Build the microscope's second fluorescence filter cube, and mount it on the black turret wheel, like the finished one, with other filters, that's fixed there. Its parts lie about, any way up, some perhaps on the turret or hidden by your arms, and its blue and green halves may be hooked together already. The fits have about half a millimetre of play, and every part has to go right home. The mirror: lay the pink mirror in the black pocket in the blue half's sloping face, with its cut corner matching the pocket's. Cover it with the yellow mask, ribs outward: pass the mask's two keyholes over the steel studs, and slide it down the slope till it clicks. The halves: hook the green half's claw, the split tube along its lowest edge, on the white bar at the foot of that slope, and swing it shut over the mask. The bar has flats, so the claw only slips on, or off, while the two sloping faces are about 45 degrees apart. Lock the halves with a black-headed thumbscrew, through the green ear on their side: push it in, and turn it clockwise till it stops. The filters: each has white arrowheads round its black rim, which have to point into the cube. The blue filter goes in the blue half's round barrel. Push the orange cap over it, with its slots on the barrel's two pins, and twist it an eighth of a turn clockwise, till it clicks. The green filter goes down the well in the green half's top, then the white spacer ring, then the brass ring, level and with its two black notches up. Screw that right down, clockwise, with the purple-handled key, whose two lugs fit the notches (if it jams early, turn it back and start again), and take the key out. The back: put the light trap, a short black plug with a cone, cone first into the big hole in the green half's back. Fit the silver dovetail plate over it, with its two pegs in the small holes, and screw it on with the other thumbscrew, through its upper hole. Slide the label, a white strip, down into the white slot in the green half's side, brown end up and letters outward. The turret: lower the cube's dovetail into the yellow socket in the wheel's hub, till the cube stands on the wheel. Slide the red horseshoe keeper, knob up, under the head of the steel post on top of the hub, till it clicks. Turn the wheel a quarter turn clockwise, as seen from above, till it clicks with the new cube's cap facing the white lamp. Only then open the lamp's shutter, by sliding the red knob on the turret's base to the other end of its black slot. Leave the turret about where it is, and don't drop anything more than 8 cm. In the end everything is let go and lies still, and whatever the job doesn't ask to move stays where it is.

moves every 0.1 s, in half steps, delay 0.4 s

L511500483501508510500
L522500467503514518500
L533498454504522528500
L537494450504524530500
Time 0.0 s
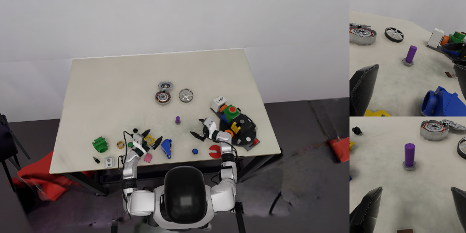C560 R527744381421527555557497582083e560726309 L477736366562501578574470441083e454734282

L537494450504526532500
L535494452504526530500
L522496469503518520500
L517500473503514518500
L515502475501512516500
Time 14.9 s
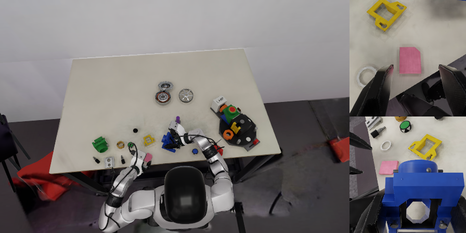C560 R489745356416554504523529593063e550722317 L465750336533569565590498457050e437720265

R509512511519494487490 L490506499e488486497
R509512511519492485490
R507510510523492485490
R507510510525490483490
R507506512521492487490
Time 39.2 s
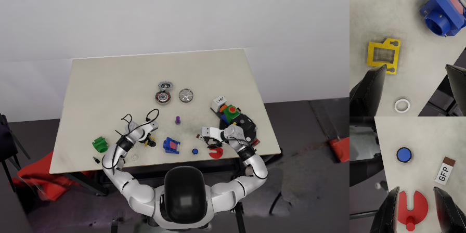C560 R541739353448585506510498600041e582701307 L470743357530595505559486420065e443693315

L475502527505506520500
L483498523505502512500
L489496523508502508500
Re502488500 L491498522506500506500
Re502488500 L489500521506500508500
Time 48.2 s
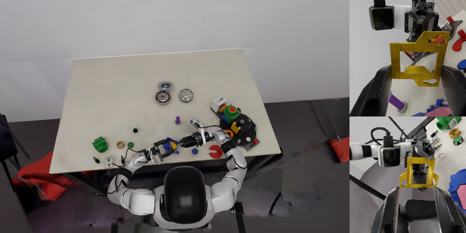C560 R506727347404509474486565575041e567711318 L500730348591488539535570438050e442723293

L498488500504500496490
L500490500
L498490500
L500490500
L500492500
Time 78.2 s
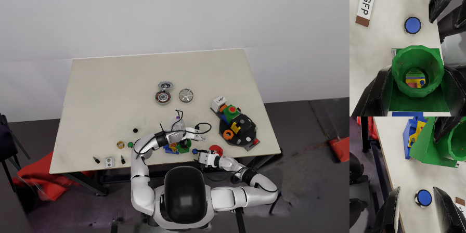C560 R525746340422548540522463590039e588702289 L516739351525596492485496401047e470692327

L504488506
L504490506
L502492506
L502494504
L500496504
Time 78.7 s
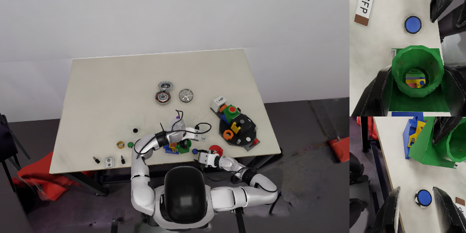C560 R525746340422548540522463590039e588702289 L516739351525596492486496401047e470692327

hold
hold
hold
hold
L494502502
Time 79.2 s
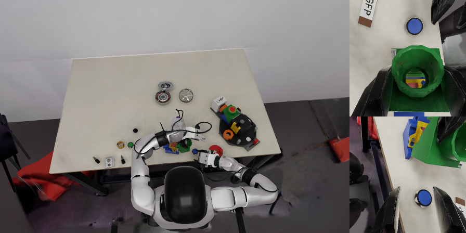C560 R525746340422548540522463590039e588702289 L516738352526596494486497401047e470691327

L490506501502500500490
L488508501
L490512499502502502490
L492514500
L494514498
L496510496
L498506496
L498506496
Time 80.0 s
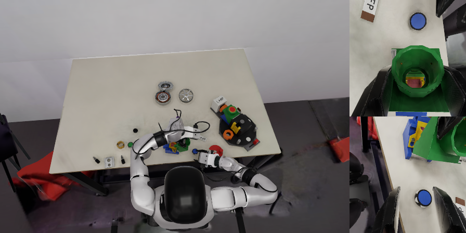C560 R525746340422548540522463590039e588702289 L514739353526597496486499401047e468692327

L498506496
L498506496
L498504498
hold
hold
hold
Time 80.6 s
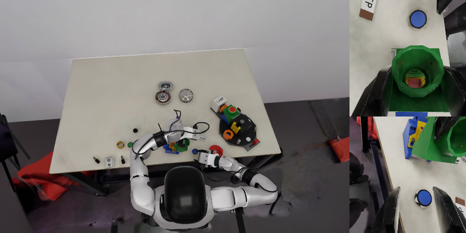C560 R525746340422548540522463590039e588702289 L514740353525597495486499401047e468692327

L500506500502500498490
L500510500
L502512500
L502510500
L502510502
L504512500
L502514500
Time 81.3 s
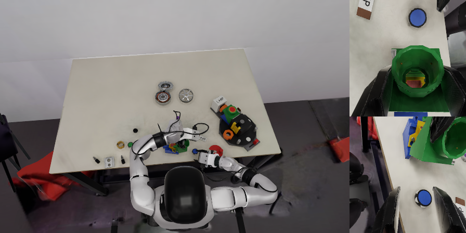C560 R525746340422548540522462590039e588702289 L513742353525597496486499401047e467693326

L502514500
L504508500
L504504500
L502504500
hold
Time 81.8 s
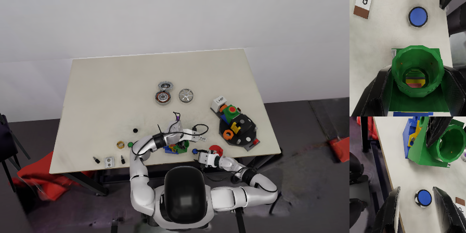C560 R525746340422548540522462590039e588702289 L513744353526597496486500401047e467695326

L502504500
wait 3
L494498500499500488490
L488494501497500474490
L480492503496500464490
L478492505496498464490
L478492503496500464490
L478494503496498464490
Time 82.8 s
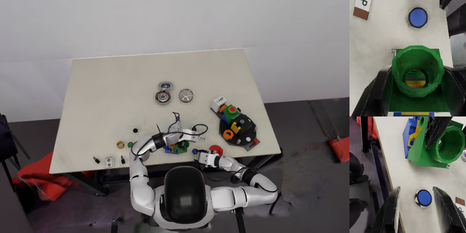C560 R525746340422548540522462590039e588702289 L513744353532595495485500401047e464697325

L478494505496498462490
L478496505496498462490
L478496505496500462490
L478498503496500462490
L486498503497500476490
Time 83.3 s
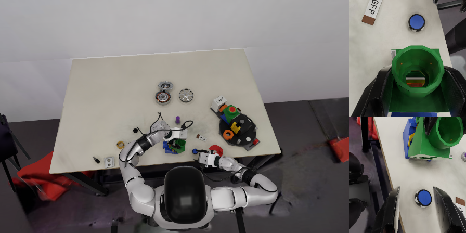C560 R525746340422548540522462590039e588702289 L508742353557582492485501401047e453702320

L486498503497500478490
L486502503497498478490
L484500503497498476490
L486500503497498476490
L484502503495500476490
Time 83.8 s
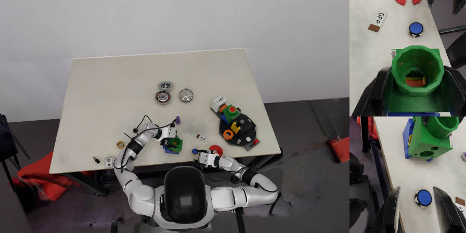C560 R525746340422548540522462590039e588702289 L504742354574566490485502401047e449708316

L484502503495500476490
L488502503497498484490
L492500502498498492490
L496500500
hold
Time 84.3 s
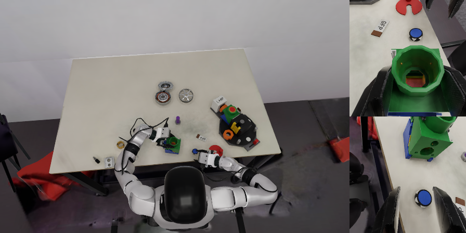C560 R525746340422548540522462590039e588702289 L501742354585551488485502401047e449711314

hold
hold
hold
hold
hold
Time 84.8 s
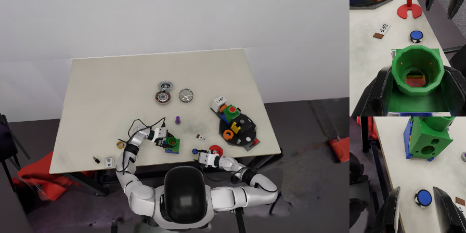C560 R525746340422548540522462590039e588702289 L500742355587548489486502401047e450712314

hold
L498502500500500502514
L498502498500500502513
L500498498500502500510
L502496498
L504496498
L504496500
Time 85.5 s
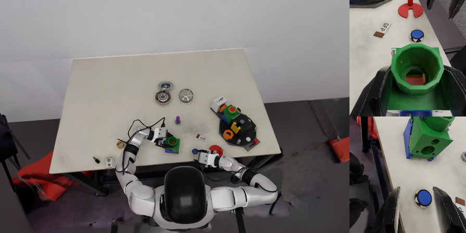C560 R525746340422548540522462590039e588702289 L500743355587548490488502401058e449712314

L504496500
hold
hold
hold
R507500518490506491500 L496494502
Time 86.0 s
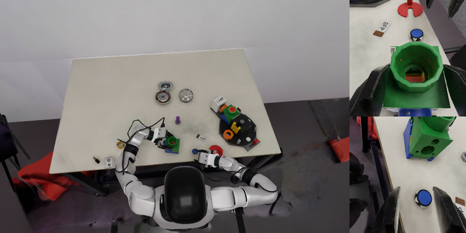C560 R525746340422548540522462590039e588702290 L500743355587548489487501401059e449712314

R514502535481512483500 L490490503
R523502547473516477500 L482486505
R527504548469518474500 L473482509
R530502546467520474500 L470478508
R530504544467522474500 L470476508
R532506540467522474500 L468476506
R532508538465522472500 L468476506
R532508536465522472500 L472466506
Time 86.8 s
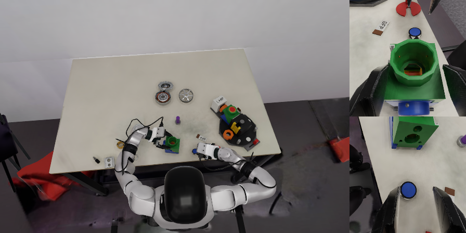C560 R528745349433563538524470592039e586700296 L497741355586549488485501401059e449711314

R532508538467522472500 L480456507e480466501
R534508538468522470500 L486452505e478464501
R536506540468522470500 L490456499
R534510538471522472500 L496474498
R532516534475520475500 L496484502
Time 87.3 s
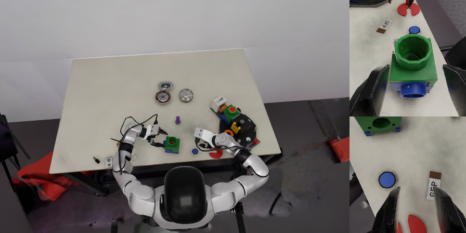C560 R533744359453583529534486593039e580698309 L490735356586549489486502401059e446708314

R527516527481516479500 L500494502
R521508521489512485500 L498494502
R513508515494508492500 L498496504
R505508512498504494500 L498496502
R499508512498502496500 L498496502e496486500
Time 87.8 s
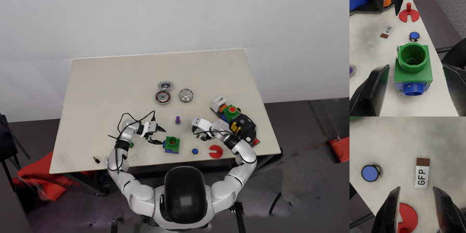C560 R538746367472595516543497590039e571696320 L489730356587549488485502401059e444703314

R497508514500502496500 Le496486502
R499508514500502496500
R499504514
R499500512
R499494510
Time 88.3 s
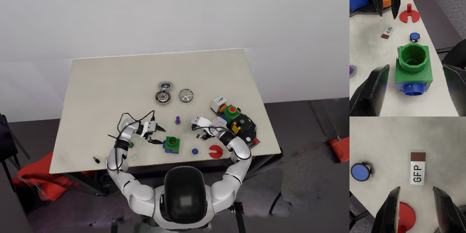C560 R539750368477597512546500589039e566696323 L489729356587548489486502401059e444703314

R500492508
R498492508
R500492508
R500494506
R500496502
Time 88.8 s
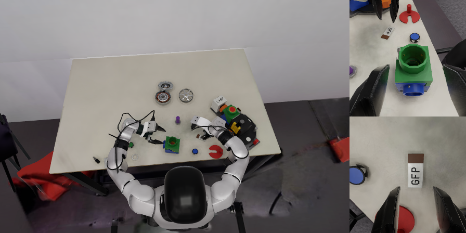C560 R539752369478597511547500588039e565697324 L489729356587548488486502401059e443702314

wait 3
R496518502
R492532502
R492534500
R496528502
R494526502
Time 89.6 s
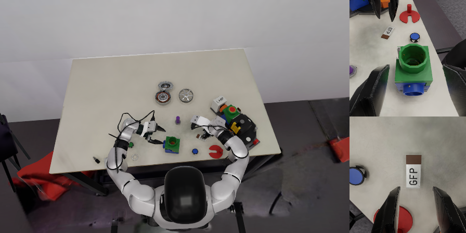C560 R539751370479597513547499588039e564697324 L489729356587548489486502401059e443702314

R492524502
R494522502
R496518502
R496518502
R496518500
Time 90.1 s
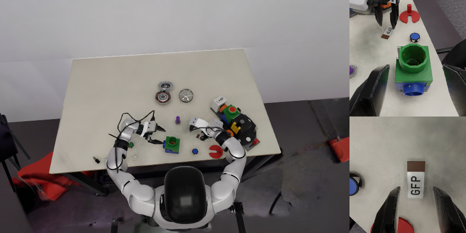C560 R537757370479597512547499588039e562700324 L489729356587548489486502401059e443702314

R496520500
R498514500
R498508500
R500506498498500500471
R500506496498500500471
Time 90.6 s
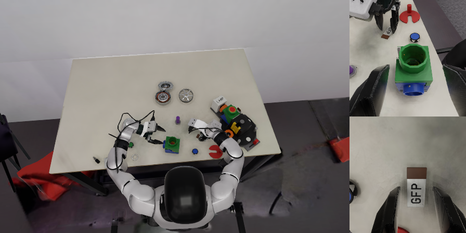C560 R537761370479597513547499588039e561702325 L489729356587548489486502401059e443702314

R498506494498500500482
R496506494498500500488
R498506494498500500488
R498504496498500500488
R498504496
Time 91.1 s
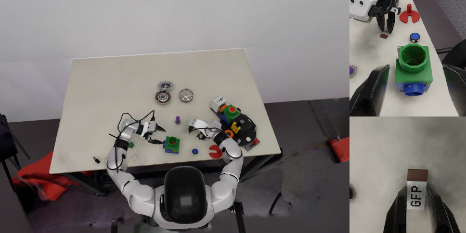C560 R537761371479597514547498588022e560702325 L489729356587548489486502401059e443702314

R498504496
R498504496
R500504496
R500504496
R500504496
R500504496
R500504496
R500504496
R500504496
R500504496
R500504496
R500504496
R500498496 L512500497512508503500
R500492496 L523500491524518507500
R500484498 L533500486534526510460
R504476500 L535500484535528512460
R502456502504496506490 L535498484536528510469
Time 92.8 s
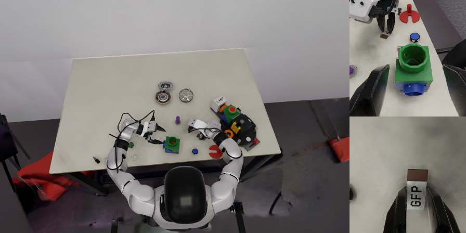C560 R537761371480597514547497588022e561702325 L489729356587548489486503401059e443701314

R498434502509490515490 L537498484536528510489
R488434495515480525490 L535498484536526510500
R479442489518474533490 L535498484536526510500
R473454483522470537490 L533498484536528510500
R471458482522468539490 L531498486535528512500e506482508
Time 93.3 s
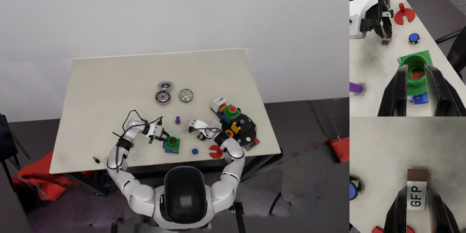C560 R538757369478597511545500589022e564701323 L496728354581557487467525409016e444700315

R471458484524468539490 L531498486535528512500e507482510
R471458486524468539490 L531500486534528510500
R475460487526470539490 L529502486534526510500
R477458487526470539490 L529500488536528510500
R479458487526470539490 L529498486536528510500
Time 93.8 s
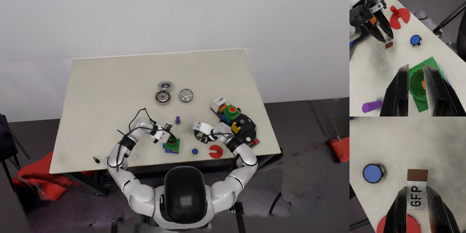C560 R535751362453587513527501596022e574700316 L503727351574567488448544427016e445698316

R481456487524470539490 L531498488536528510500
R483458485524472539490 L531498486536528510500
R485458483524472539490 L531498488536528510500
R483458479524472539490 L531498488536526510500
R485456477524472537490 L533498488536526510500
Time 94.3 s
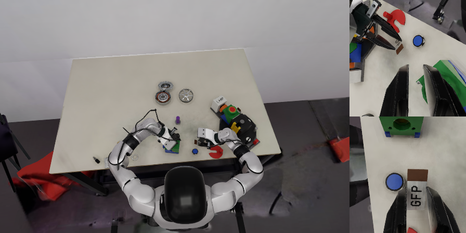C560 R530747356429569508505494600022e579704309 L508727349566574493433555451016e446695318

R487458477524474535490 L533502488534526508500
R489460483522478533490 L532506492530524508500
R493466490519484527490 L526506493524518505500
R498474498513492517490 L520508495518512505500
R504480504508498506490 L516510497512508503500
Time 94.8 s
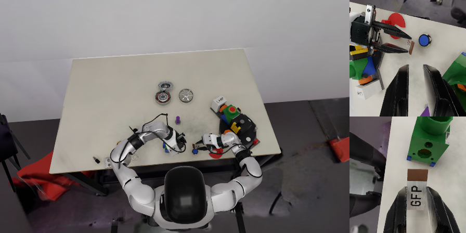C560 R526742348412547497486482597022e579709307 L514726346560580500422559480016e448694320

R504484508506502504490 L518510499510508503500
R504486508 L518510499508506500500
R504486508 L516512501508506500500
R504488508 L514510501508504500500
R502490506 L510508499
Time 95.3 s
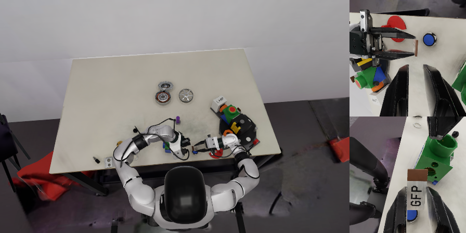C560 R525739346408538492481475595022e577712306 L518728345557582505418558495016e451694321

R502494504 L506504498
R500496504 L506502498
L504502498
L504502498
hold
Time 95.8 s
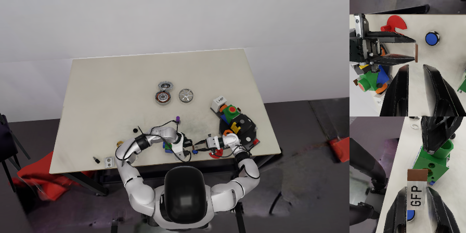C560 R525738346407537494483473595022e578711306 L520730345557582507418557500016e452694322

hold
hold
hold
L508510500496500500500
L512518501494502500500
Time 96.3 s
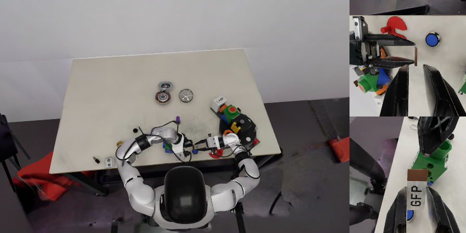C560 R525737347407537494483472594022e578711306 L521730345557582507418557500016e453695322

L512522503494502502500
L506522504
L506520502
L508518500
L506514500
L506514500
L506514500
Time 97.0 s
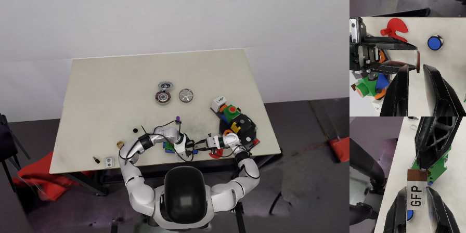C560 R525737347407537494483472594022e578711307 L523733345557582504418557499016e456696323

L504512500
L500506502
L500504502498500500484
L500502500498500500484
L500502498500500500495
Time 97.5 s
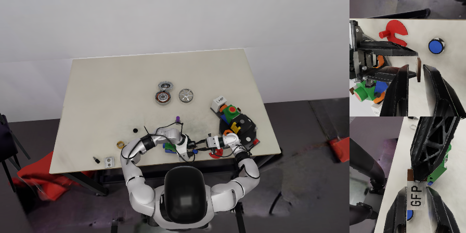C560 R525737347407537494483472594022e578711307 L525736345557582504418557500016e457698323

hold
hold
hold
hold
hold
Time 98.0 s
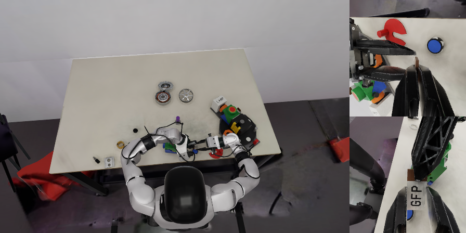C560 R525737347407537494483472595022e578711307 L525736346557582504418557499002e457698323

hold
hold
R500500500500500500514
R500500500500500500511
R500500498500500500508
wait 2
R504502498
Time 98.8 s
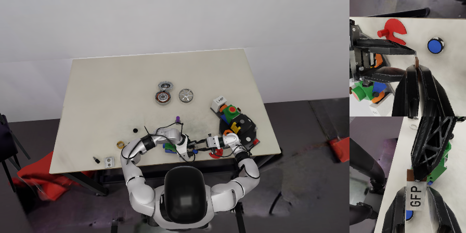C560 R525737347407537494483472595028e578711307 L525736346557582504418557499002e457698323

R504502498
hold
hold
hold
hold
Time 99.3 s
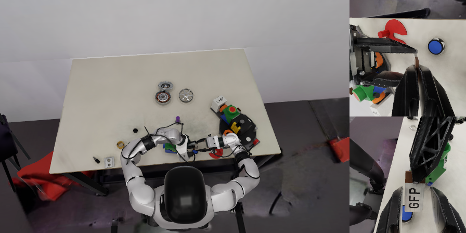C560 R525737347407537494483472594032e578711306 L525736345557582504418557499002e457698323

L477506511502496498498
R500500500 L455510520504492494498
L434518526517500489498
L433520522527514483498
L453514513523516487498
L452490505519510489498
R498500502 L446466501517504485498
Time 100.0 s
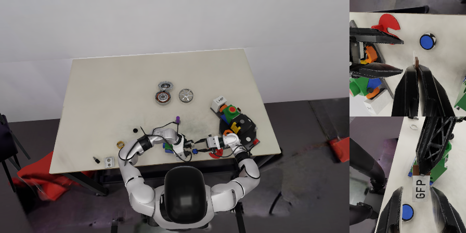C560 R525737347407537494483472595032e578711306 L520738348558581507419559496003e453698321

L450466499515500487498
L479450489504494492498
L495432484492484496498
L497420480486478497498
L503422480480472497498
